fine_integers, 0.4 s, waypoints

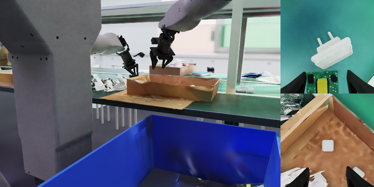R 537 -96 125, 34 41 -85, 77 -64 0, 49. L 736 159 49, 32 -32 -89, -70 -71 1, 56. Camera -496 -616 231, 84 50 -20, 51 -86 0
53733,-9632,12515,-25463,-11997,-7269,4943,73600,15920,4906,26748,-10884,6449,5645

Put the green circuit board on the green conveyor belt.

53486,-9689,12265,-25492,-11946,-7307,4952,74521,15516,3646,26619,-10897,6573,2703
